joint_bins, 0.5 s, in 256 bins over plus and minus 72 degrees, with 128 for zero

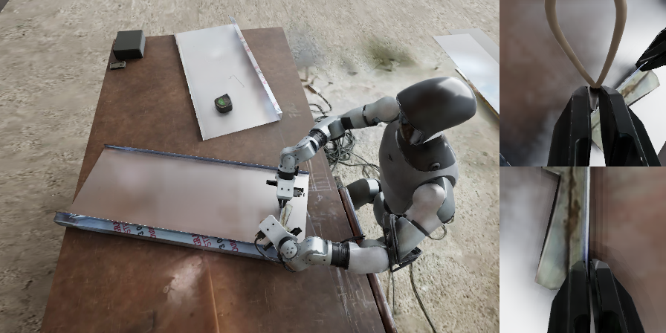R joints -60 -26 41 14 2 46 57, 317 -27 18, 12 49 -86, 97 -25 0, 1. L joints -64 39 -35 36 -35 41 -57, 359 70 60, 20 -77 -61, -79 -49 36, 7. Camera 457 437 903, -4 -58 -81, -100 8 -1

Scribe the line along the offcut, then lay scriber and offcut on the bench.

116 147 130 149 126 129 123 0 128 128 128 128 128 128 128 0
